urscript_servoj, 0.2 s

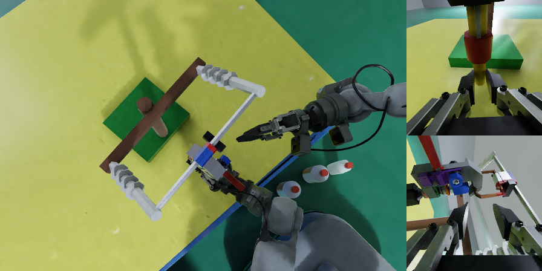R joints 6 27 -73 97 -32 22 49, 495 -55 327, 40 88 26, -11 -24 97, 40. L joints 45 -79 29 -89 -36 1 -70, 561 47 73, 91 23 -34, 26 -97 3, 16. Camera 463 91 957, 14 -13 -98, -67 -74 0
servoj([0.1016, 0.4724, -1.2827, 1.6843, -0.5520, 0.3839, 0.8536]) # right
rq_move(154) # right
servoj([0.7907, -1.3778, 0.5118, -1.5509, -0.6367, 0.0228, -1.2272]) # left
rq_move(214) # left

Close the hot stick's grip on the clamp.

rq_move(153) # right
servoj([0.7928, -1.3770, 0.5131, -1.5485, -0.6269, 0.0222, -1.2277]) # left
rq_move(160) # left
